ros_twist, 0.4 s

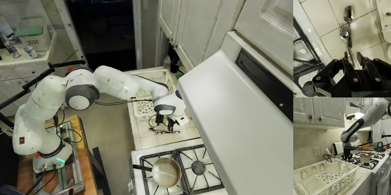R 676 -167 66, -6 4 -100, 62 78 -1, 28. Camera 328 -537 966, 28 57 -77, 90 -44 0

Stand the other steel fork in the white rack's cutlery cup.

twist: {linear: {x: 0.042, y: -0.027, z: -0.002}, angular: {x: 0.04, y: 0.04, z: 0.23}}
gripper: {position: 0.028}
